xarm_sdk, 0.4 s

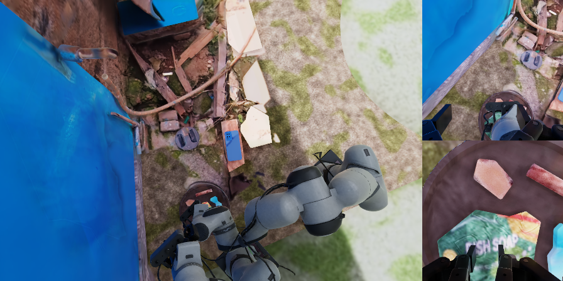R 273 308 100, -1 0 -100, 6 -100 0, 31. L 343 363 502, 47 -2 -88, 2 -100 3, 88. Camera 415 130 1429, 10 -9 -99, -67 -74 0
right.set_servo_cartesian([272.8, 307.7, 100.3, -179.9, 0.6, 3.6])
right.set_gripper_position(302)
left.set_servo_cartesian([343.2, 362.6, 501.6, 178.1, -28.0, 2.0])
left.set_gripper_position(850)

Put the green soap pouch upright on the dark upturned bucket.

right.set_servo_cartesian([272.8, 304.9, 100.2, -180.1, -0.3, 3.4])
right.set_gripper_position(575)
